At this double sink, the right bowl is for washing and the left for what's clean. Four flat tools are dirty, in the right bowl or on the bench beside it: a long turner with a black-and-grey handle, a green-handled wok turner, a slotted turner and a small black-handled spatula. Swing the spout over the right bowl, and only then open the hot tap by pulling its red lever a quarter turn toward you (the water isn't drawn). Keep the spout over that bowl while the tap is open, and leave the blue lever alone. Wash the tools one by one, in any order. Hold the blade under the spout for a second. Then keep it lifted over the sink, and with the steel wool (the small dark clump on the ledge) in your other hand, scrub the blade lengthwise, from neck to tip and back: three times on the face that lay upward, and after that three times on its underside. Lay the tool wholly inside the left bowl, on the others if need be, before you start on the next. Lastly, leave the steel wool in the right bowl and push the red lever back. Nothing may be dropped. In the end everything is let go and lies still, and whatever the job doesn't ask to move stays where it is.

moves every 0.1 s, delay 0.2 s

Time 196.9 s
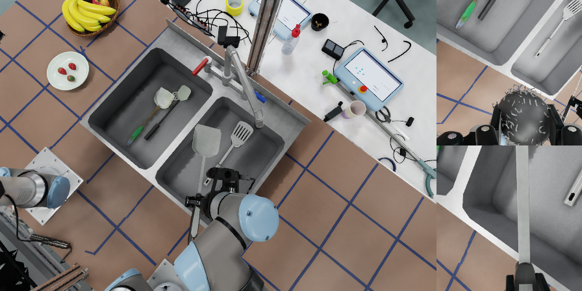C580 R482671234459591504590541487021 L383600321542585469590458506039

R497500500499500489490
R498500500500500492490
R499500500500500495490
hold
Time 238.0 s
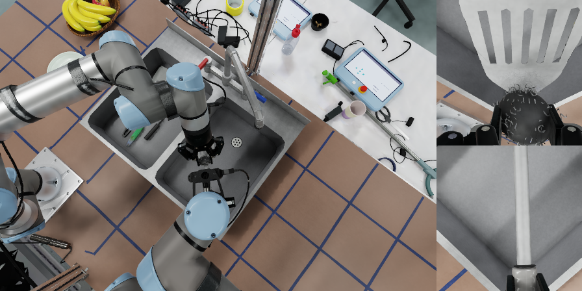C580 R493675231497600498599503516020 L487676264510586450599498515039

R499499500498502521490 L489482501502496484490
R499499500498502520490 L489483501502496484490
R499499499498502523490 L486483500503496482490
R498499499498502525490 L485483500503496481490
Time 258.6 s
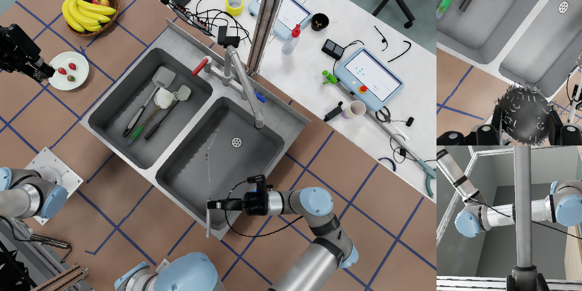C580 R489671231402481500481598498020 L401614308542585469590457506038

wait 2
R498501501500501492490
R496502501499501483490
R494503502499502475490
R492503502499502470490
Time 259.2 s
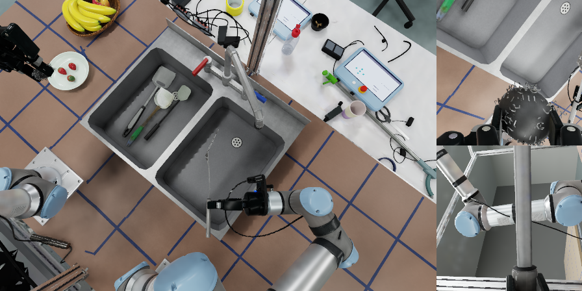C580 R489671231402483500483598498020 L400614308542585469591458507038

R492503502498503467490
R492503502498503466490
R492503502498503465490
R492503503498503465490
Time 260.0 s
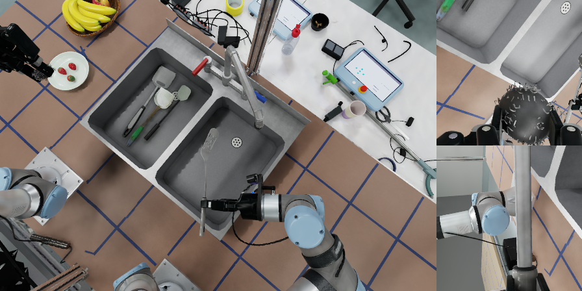C580 R485672231406534504534594494020 L400614308542585469591458507038

R494501502499502474490
R495501502499502475490
R495501502499502477490
R496502501499501478490
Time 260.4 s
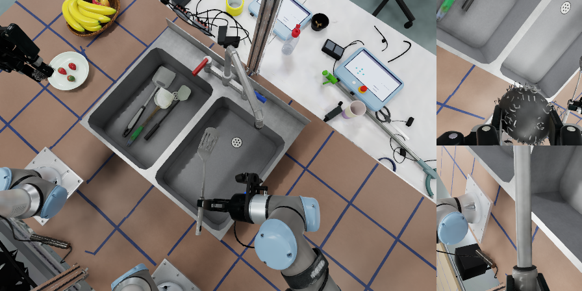C580 R484673232419558504558581492020 L400614308542585469591458507038

R496502501499501478490
R496502501499501479490
R496501501499501480490
R496501501499501482490
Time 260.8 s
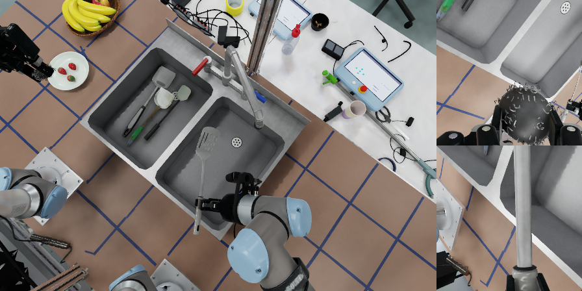C580 R483673232431572505572569490020 L400614308542585469591458507038

R497501501499501484490
R497501501499501484490
R497501501499501485490
R497501501499501485490
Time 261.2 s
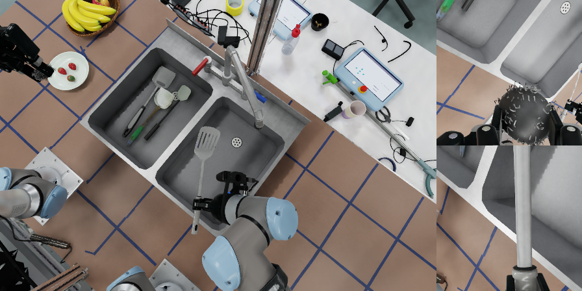C580 R482673232443582504581557489020 L400614308542585469591458507038

R498501501499501486490
R498500501500501486490
R498500501500501486490
R497500501500501485490
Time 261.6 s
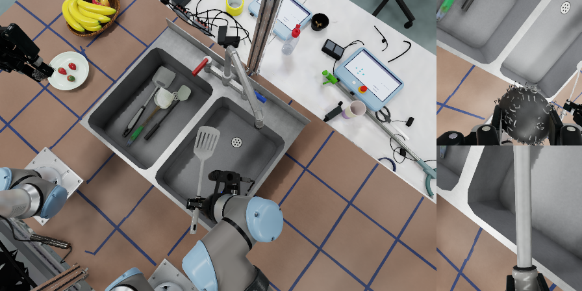C580 R481674233453588504587547488020 L400614308542585469591458507038

R497501501499501485490
R497501501499501486490
R498501501499501490490
R499500501500501494490
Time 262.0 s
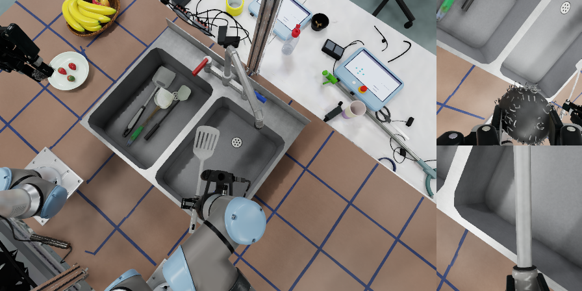C580 R480674233464593504592536487020 L400614308542585469591458507038

R500500500500500496490
hold
hold
hold
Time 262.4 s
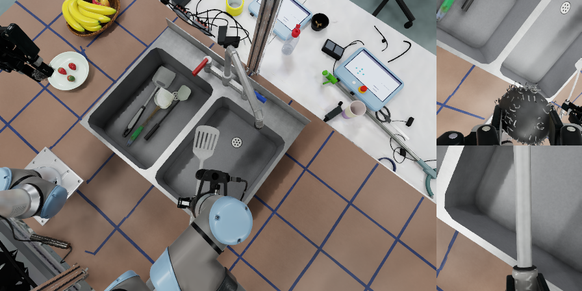C580 R480674233470595504594530486020 L400614308542585469591458507038

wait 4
R499501502
R499502507499502500490
R498504515497504499490
R496508524496507498490
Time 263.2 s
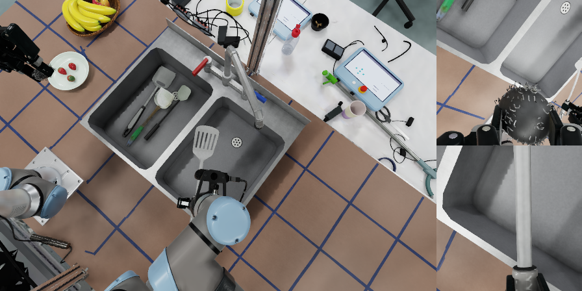C580 R480674233472596503595529486020 L400614308542585469591458507038

R494511535494509496490
R490515545493512495490
R486519554492514494490
R480523563492516492490
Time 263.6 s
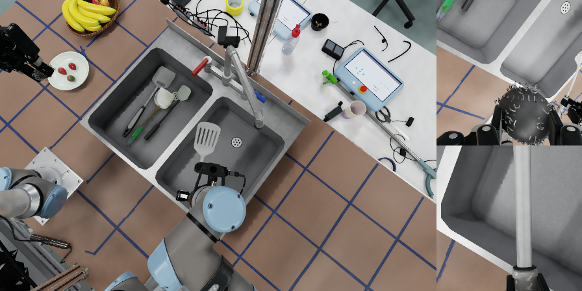C580 R479676238473596502594527481020 L400614308542585469591458507038

R473527570492518491490
R465531576493519490490
R457535580494520490490
R448539581495521489490
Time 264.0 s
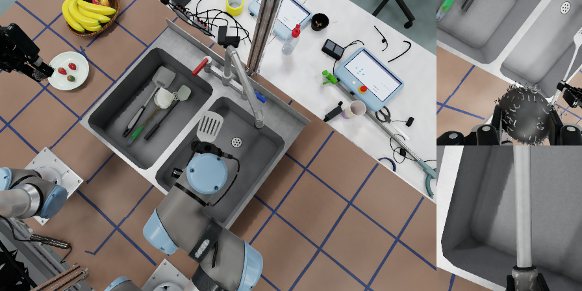C580 R475681252479598498593519467020 L400614308542585469591458507038

R441541580496522489490
R434543577497522490490
R430544573499521490490
R427544567500520491490
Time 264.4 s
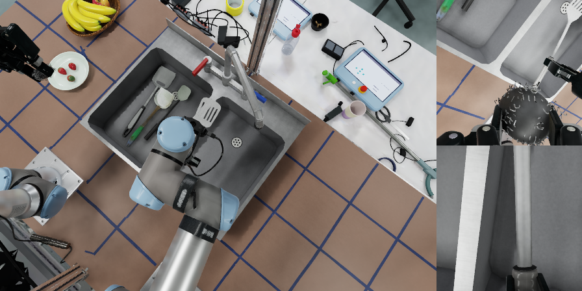C580 R464689271487599496587509451020 L400614308542585469591458507038

R428542560501519492490
R431539552501517493490
R438534543502515494490
R448528533502512495490
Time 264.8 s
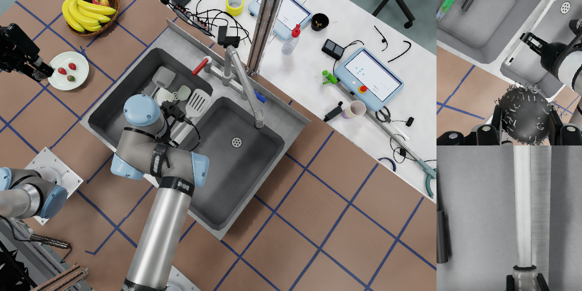C580 R447700288495600497578502437020 L400614308542585469591458507038

R462521523502509497490
R475514515501506498490
R486509509500503499490
R493505505
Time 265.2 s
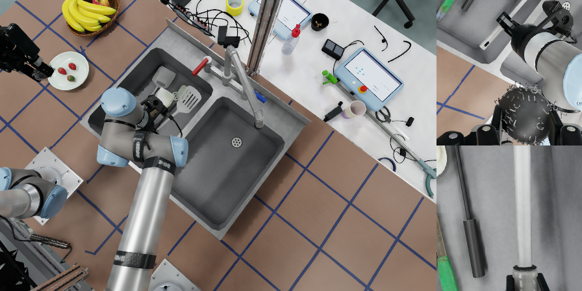C580 R434707296499600499571500429020 L400614308542585469591458507038

R497503503
R499502501
hold
hold
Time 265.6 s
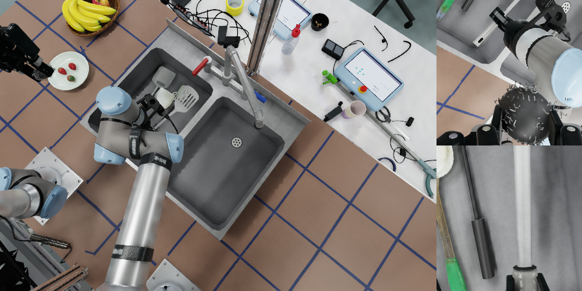C580 R432708298499600499569500428020 L400614308542585469591458507038

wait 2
R500506500
R500512500
R500517500
R500522500
R500524500
R500525500
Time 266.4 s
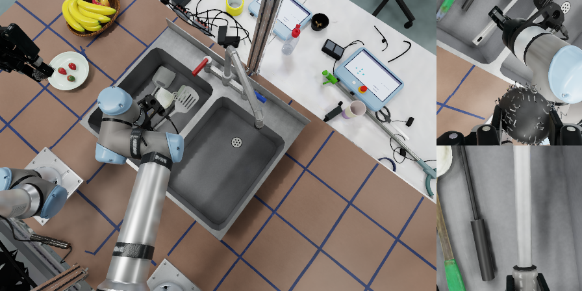C580 R431711298499600499569499428020 L400614308542585469591458507038

R500525500
R500521500
R500521500
R500521500
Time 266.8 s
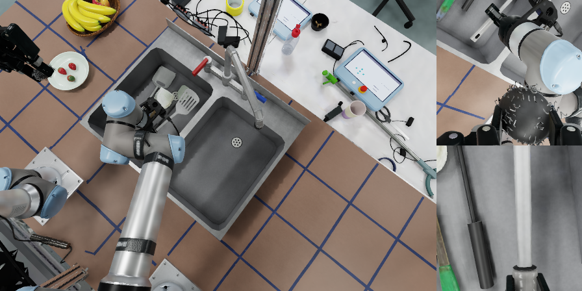C580 R431717298499600499569499428020 L400614308542585469591458507038

R500523499
R500524499
R500525499
R500525500
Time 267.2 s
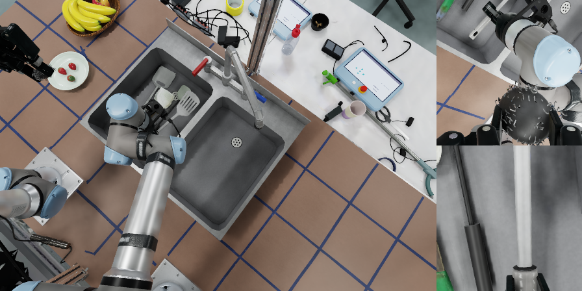C580 R431721298499600499569499428020 L400614308542585469591458507038

R500524500
R500521500
R500520500
R501518499
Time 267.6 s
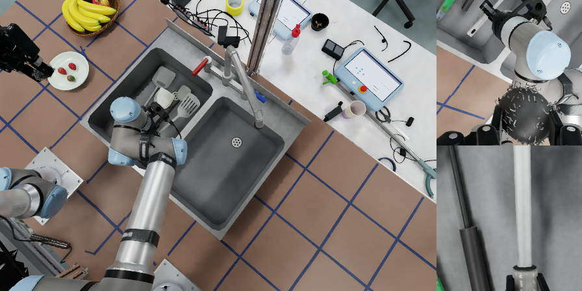C580 R431727298499600499569499428020 L400614308542585469591458507038

R501517499
R501516499
R501515500
R501514500
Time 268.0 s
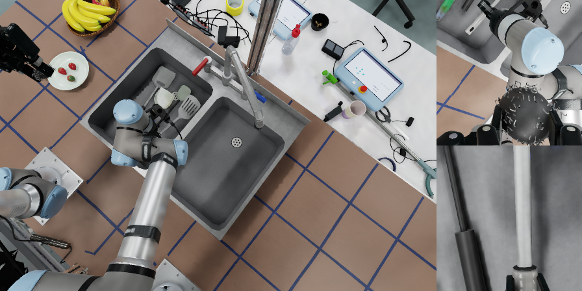C580 R431731298499600499569499428020 L400614308542585469591458507038

R501513500
R501512500
R501510500
R501509500
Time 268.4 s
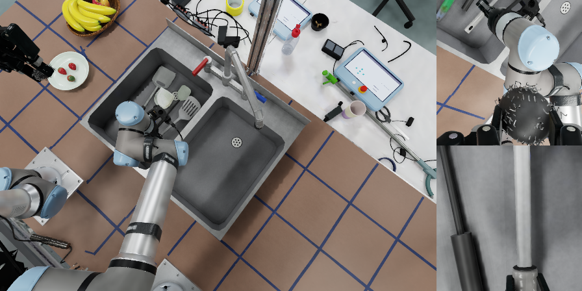C580 R431735298499600499569499428020 L400614308542585469591458507038

R501508499
R501508499
R501507499
R501506500
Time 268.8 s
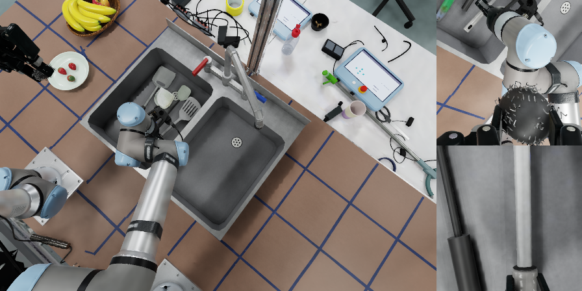C580 R431737298499600499569499428020 L400614308542585469591458507038

R501506500
R501505500
R501505500
R501505500
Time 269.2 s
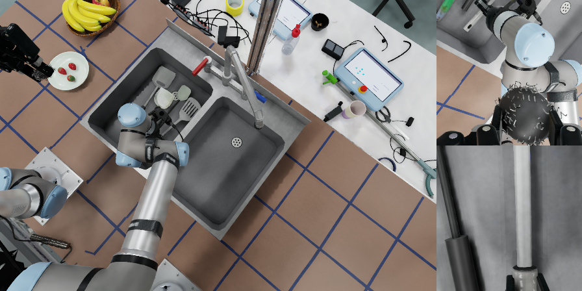C580 R431738298499600499569499428020 L400614308542585469591458507038

R501505500
R501505499
R501505499
R501505499
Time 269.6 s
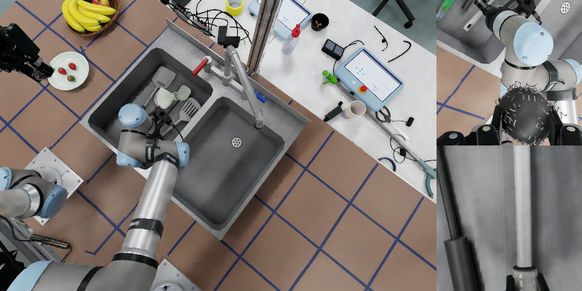C580 R431739298499600499569499428020 L400614308542585469591458507038

R501505500
R501505500
R501504500
R501503500
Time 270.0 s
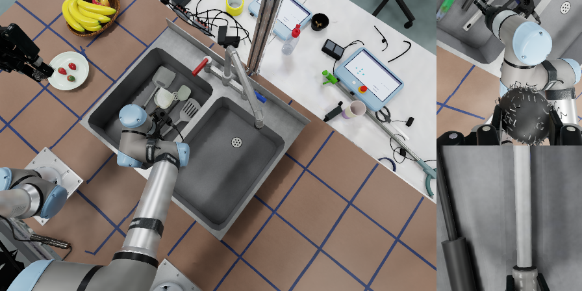C580 R431740298499600499569499428020 L400614308542585469591458507038

hold
hold
hold
hold
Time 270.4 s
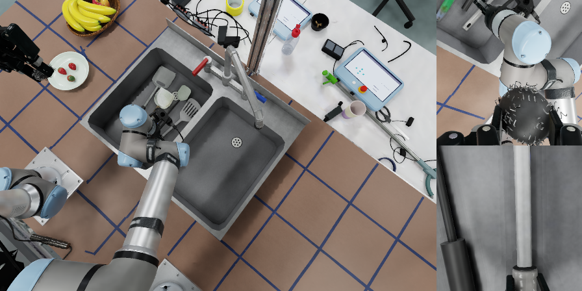C580 R431741298500600499569499428020 L400614308542585469591458507038

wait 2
R499499500500499500518
R499498500500499500518
R499498500500499500518
R499498500500499500518
R499498500500500500515
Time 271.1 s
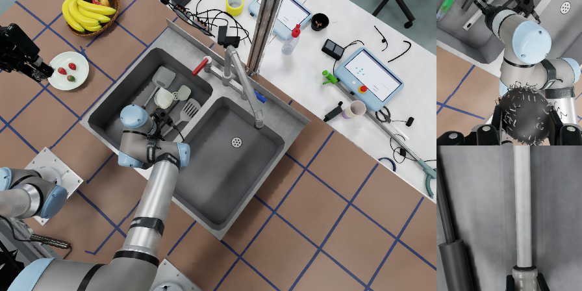C580 R431741298500600499569499428021 L400614308542585469591458507038

hold
R499488500
R499477500
R499454500
R500434501
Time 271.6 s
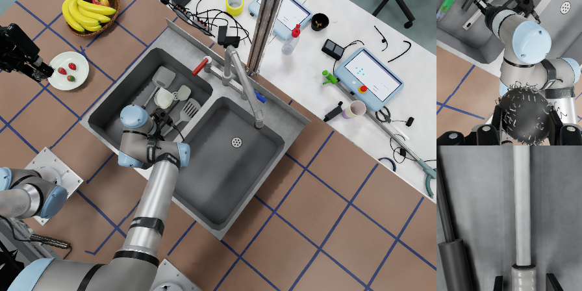C580 R431741298499600498570499428038 L400614308542585469591458507038

R499419501
R499409500
R499427500
R504427493
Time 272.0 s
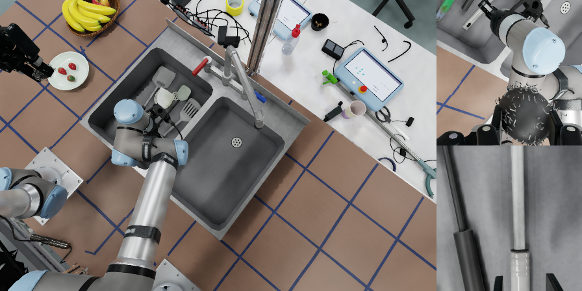C580 R432728298499600498569499428038 L400614308542585469591458507038

R510427487
R523430474
R535433462
R544438452
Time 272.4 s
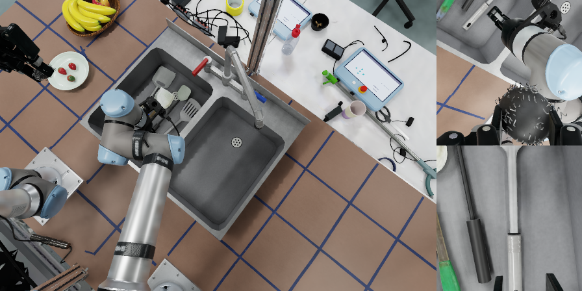C580 R432710297499600498570499428038 L400614308542585469591458507038

R536455459
R539457456
R542458453501500500540
R547455448501500500540
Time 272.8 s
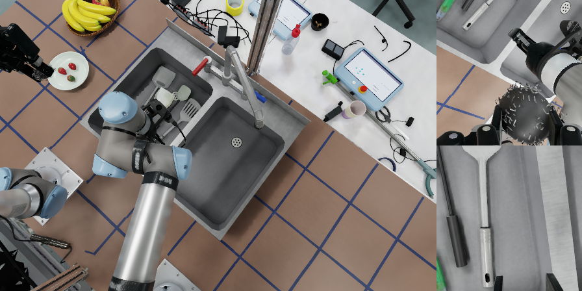C580 R442694286499600499570499428038 L400614308542585469591458507038

R551451443501500500540
R539462455500500500540
R540461454500500500538
R541460452500500500522
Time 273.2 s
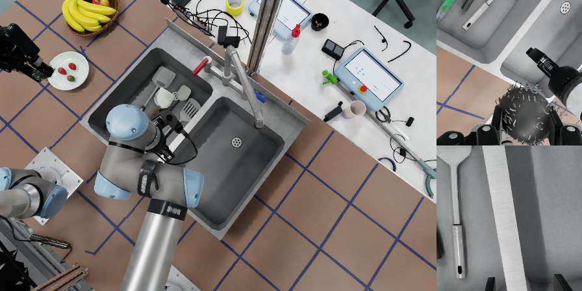C580 R452685276500600499569500428058 L400614308542585469591458507038

R546456448500500500511
R550452443500500500511
R539462455
R540461454
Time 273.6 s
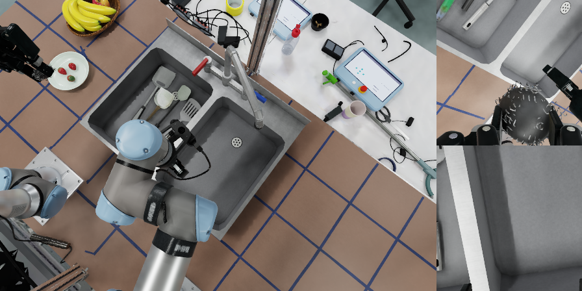C580 R463676264500600499569500428087 L400614308542585469591458507038

R541460452
R546456448
R550452444
R539461456
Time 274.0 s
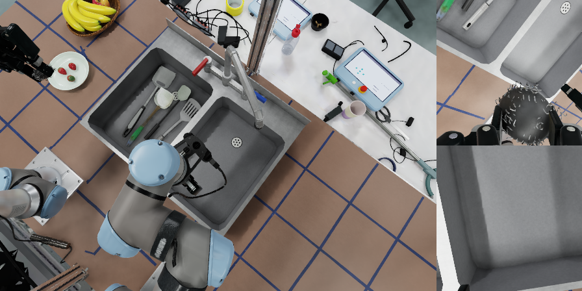C580 R473666253499600499570500428089 L400614308542585469591458507038

R540460454
R541459453
R546455448
R550451444
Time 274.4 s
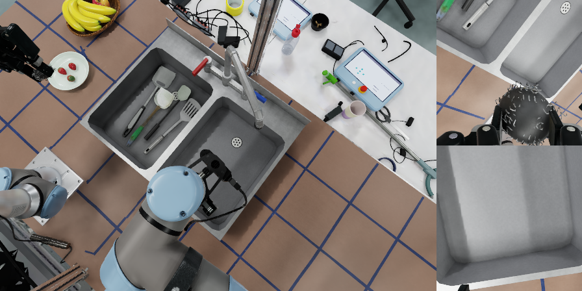C580 R484657241499600499570500428089 L400614308542585469591458507038

R539461456
R540460454
R528471467
R519479477
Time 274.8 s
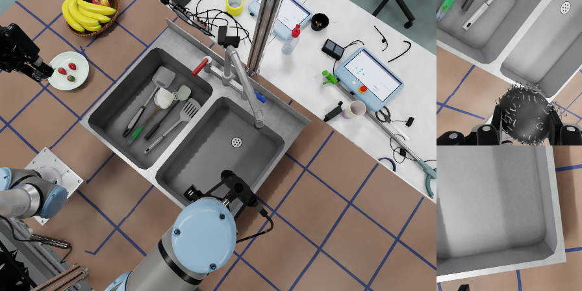C580 R496645228499600499570500428089 L400614308542585469591458507038

R511487486
R505492493
R501496497
hold
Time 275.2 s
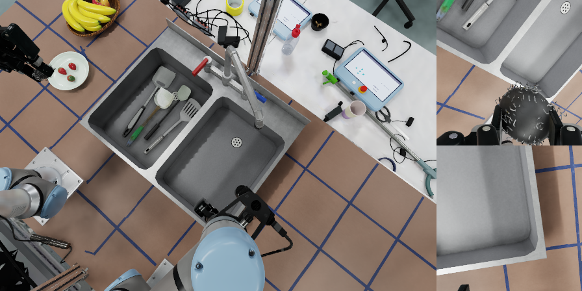C580 R501641222499600499569500428089 L400614308542585469591458507038

R498500501
R498500502
R498501502
R498501502
R498501502
R498501502
R498501502
R498501502
R498501502
R499501501
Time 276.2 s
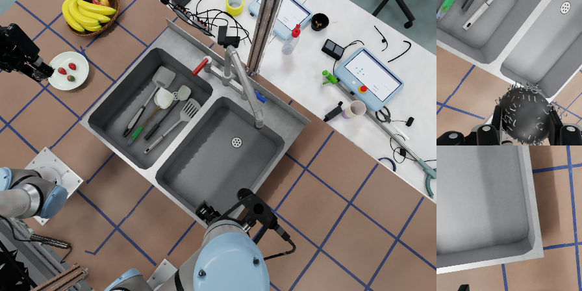C580 R501640222499600499569500428089 L400614308542585469591458507038

hold
hold
hold
hold
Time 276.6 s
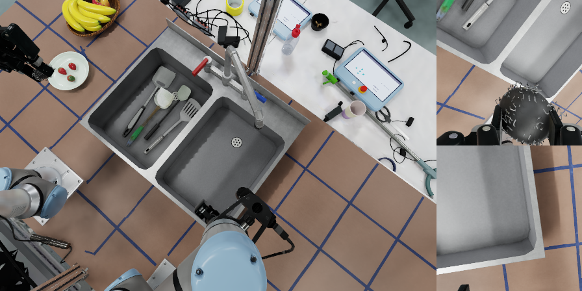C580 R501640222500600499569500428089 L400614308542585469591458507038

L501502502501501500490
L506509507502503501490
L514519514504505503490
L525533522506508505490
L537548530508511507490
L551562536511513509490
L565576539514516510490
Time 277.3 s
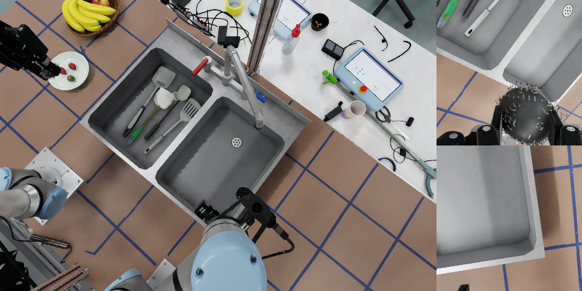C580 R501640222500600499570500428089 L403618311539587470591460502038

L580589538516517511490
L566572528513514509490
L576580522515515508490
L586589515517515508490
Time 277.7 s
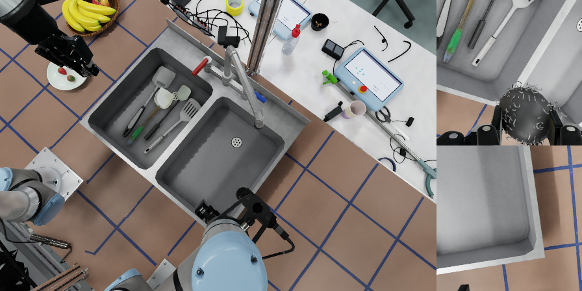C580 R501640222499600499570500428089 L420637321527593476594469485038

L571573510514512506490
L583585503516514506490
L593594493518515505490
L576577492515512504490
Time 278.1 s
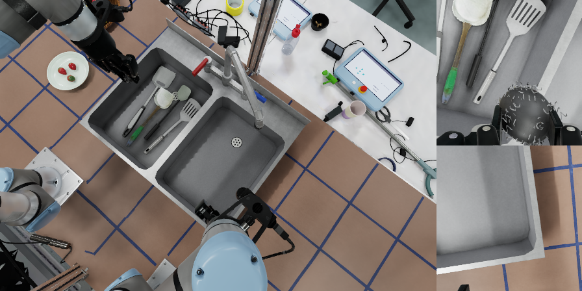C580 R501640222499600499570500428089 L436653325520597485593476472038

L586587482517513504490
L591594470519513503490
L573576473515510502490
L578583462517511501490
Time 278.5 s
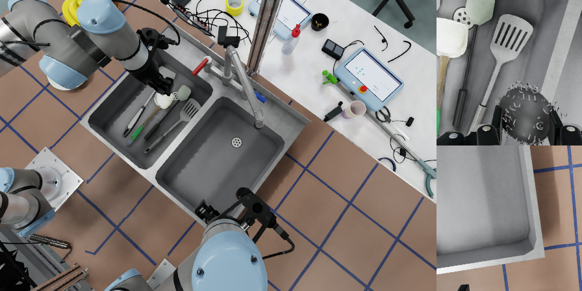C580 R501640222499600499570500428089 L456673323516599496590484459038

L578586453517511500490
L561569460514509499490
L562573452515510499490
L558573447514509498490
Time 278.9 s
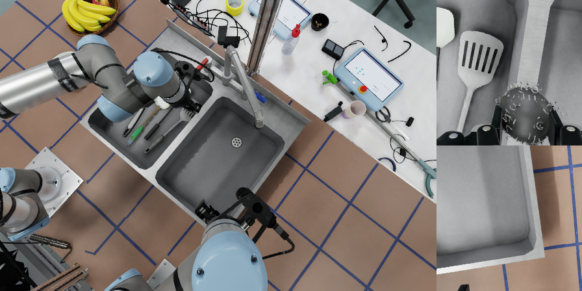C580 R501640222499600499569500428089 L475693315515599509586492449038

L556573442514509497490
L550569442513508497490
L540558448511507497490
L528544460509505498490
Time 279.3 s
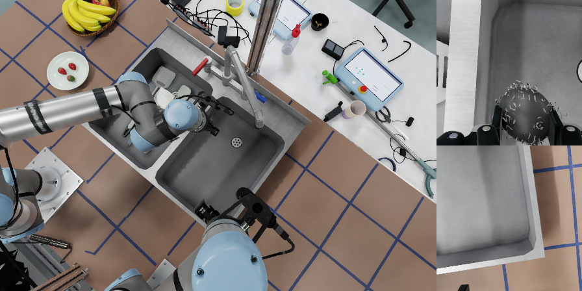C580 R501640222499600499569500428089 L491712301518596520581497441038

L518529473506504498490
L510518484503502499490
L505510491
L502506495
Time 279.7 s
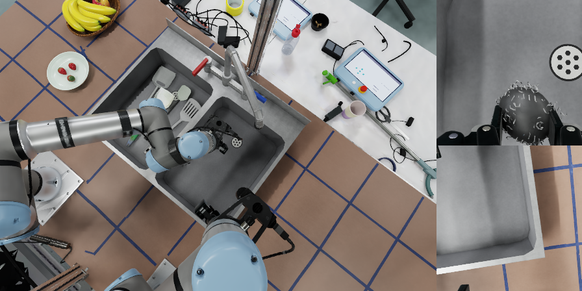C580 R501640222499600499569500428089 L497721292521594526578500438038

L500504497
L500503498
L500502499
hold
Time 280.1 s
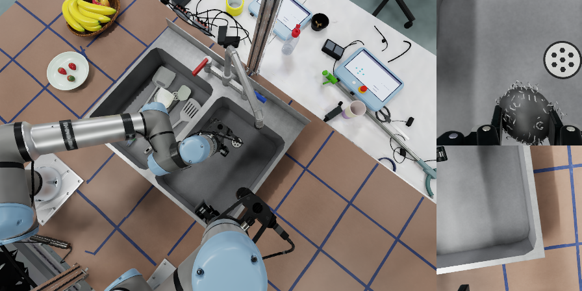C580 R501640222499600499569500428089 L498722291522594526578500437038

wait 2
L500507500
L500512500
L500517500
L499521500
L499522500
